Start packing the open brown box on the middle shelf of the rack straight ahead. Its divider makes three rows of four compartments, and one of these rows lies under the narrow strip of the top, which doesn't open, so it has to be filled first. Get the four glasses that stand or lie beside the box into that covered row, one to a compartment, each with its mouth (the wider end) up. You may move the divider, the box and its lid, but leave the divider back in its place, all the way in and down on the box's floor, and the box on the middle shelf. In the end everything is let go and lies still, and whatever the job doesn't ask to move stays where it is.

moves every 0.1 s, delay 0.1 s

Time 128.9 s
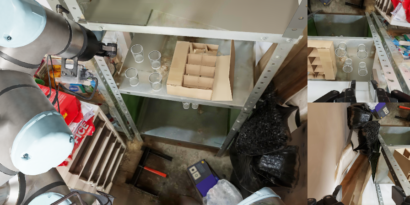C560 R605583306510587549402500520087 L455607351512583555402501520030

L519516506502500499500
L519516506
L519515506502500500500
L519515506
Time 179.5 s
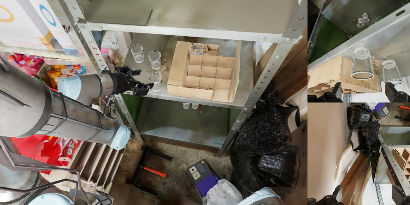C560 R605583306510587549402500520087 L477661366566557549440500580080

L498500499
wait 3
L503503503
L507506506
L510508508
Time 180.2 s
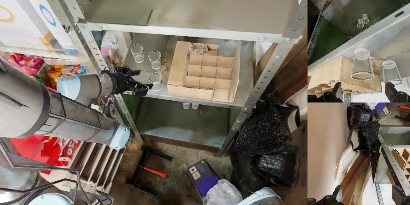C560 R605583306510587549402500520087 L476661366566558549441500580080

L512510509
L512510509
L511509509
L510509508
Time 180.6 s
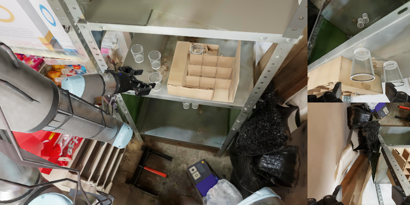C560 R605583306510587549402500520087 L479663368566558549441500581080

L509508507
L508508507
L508507506
L507506506
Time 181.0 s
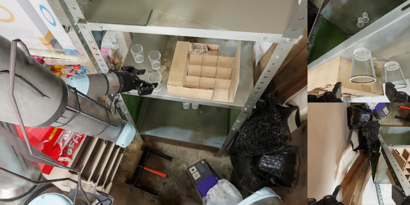C560 R605583306510587549402500520087 L481665369566558549441500581080

L507506505
L506505505
L505505504
L505504504
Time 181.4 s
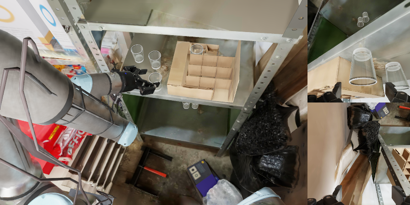C560 R605583306510587549402500520087 L483666371566558549441500581080

L504503503
L504503503
L503503503
L503503502
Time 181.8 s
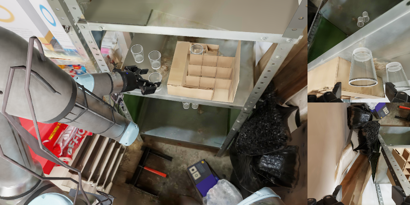C560 R605583306510587549402500520087 L483667371566558549441500581080

L503503502
L503503502
L504503503
L504503503
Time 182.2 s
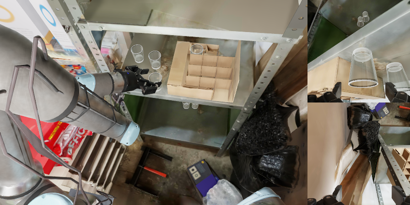C560 R605583306510587549402500520087 L484668372566558549441500581080

L504503503
L503503503
L503503502
L503503502
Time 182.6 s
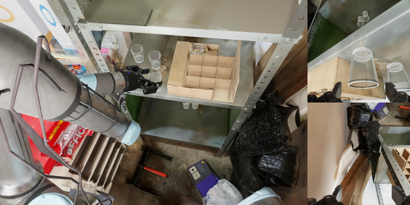C560 R605583306510587549402500520087 L485668372566558549441500581080

L503502502
L502502501500500499460
L502501501500500499460
L501501501500500500460
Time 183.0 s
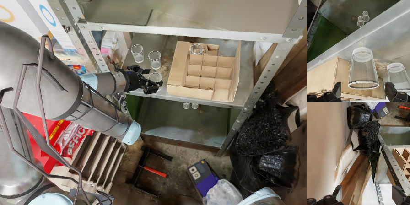C560 R605583306510587549402500520087 L485669373566558549441500580080

hold
L500501501500500500460
L500501501500500500460
L500501500500500500460
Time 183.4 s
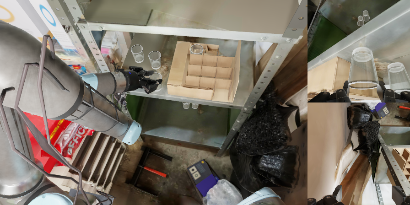C560 R605583306510587549402500520087 L485669373566557549441500581053

L500501500500500500460
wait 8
L500495500
L500489500
L501483500500498501490
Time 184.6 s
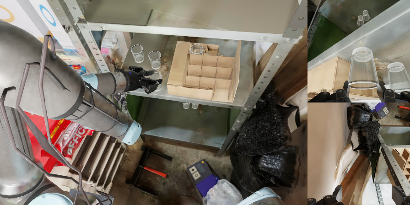C560 R605583306510587549402500520087 L485669373566558549441500581053

L502478500501497501490
L503475499501493502490
L505475498502491503490
L506475498502489504490
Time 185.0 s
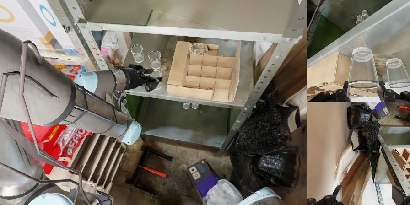C560 R605583306510587549402500520087 L486664373563558551438499578053

L506475497503488505490
L506475497503487505490
L507475497503486506490
L507475497504485506490
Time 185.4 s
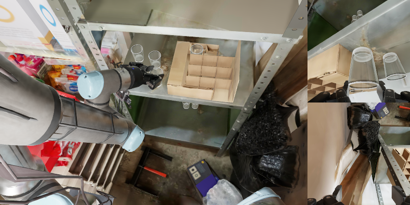C560 R605583306510587549402500520087 L487658372555560558430494572053

L507475496504485506490
L508476496504485505490
L509476496503485505490
L510477496503485505490
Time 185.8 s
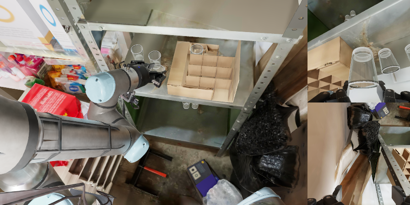C560 R605583306510587549402500520087 L489653371544561566422489562053

L511477496503485504490
L513479496503485503490
L516480496503486502490
L518482496502486501490
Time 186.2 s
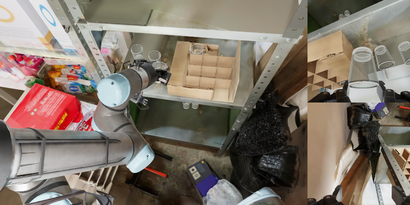C560 R605583306510587549402500520087 L492649370533561572416484552053

L519484496502487501490
L521487496502488499490
L522490496501489498490
L523492496501490497490
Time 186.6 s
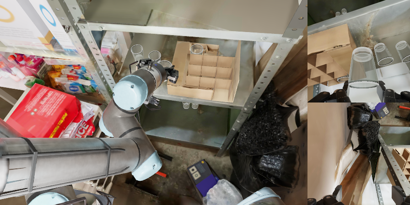C560 R605583306510587549402500520087 L497646369525560576411483542053

L524493496501491496490
L524494496501491496490
L523496496500492496490
L524498497500492496490
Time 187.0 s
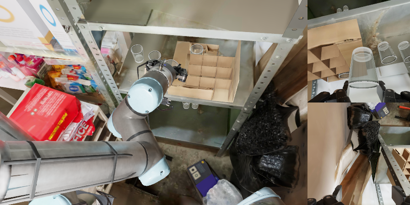C560 R605583306510587549402500520087 L502644368521559578407486535053

L523499497500493496490
L522501497500494495490
L521501497500495495490
L519501498500496495490
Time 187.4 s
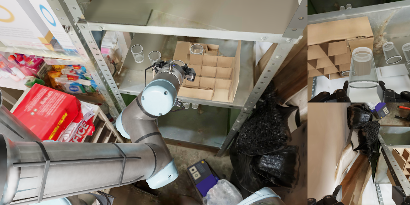C560 R605583306510587549402500520087 L508645368518558579405489530053

L518501498500496496490
L516501498500497496490
L515501498500497497490
L512501499500498497490
